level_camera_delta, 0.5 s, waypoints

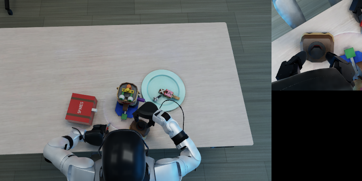R 36 976 188, -17 92 -36, -88 2 48, 40, tips -10 57 131, -12 105 130, -47 40 57. L -150 1050 167, 39 67 63, 85 0 -52, 15, tips 2 72 121, 1 95 127, 45 46 56. Camera 1064, 0 94 34, 100 -1 0

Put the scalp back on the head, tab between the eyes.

R496511495499499500460t501505499i501496499 L500500500500500500485i500500500
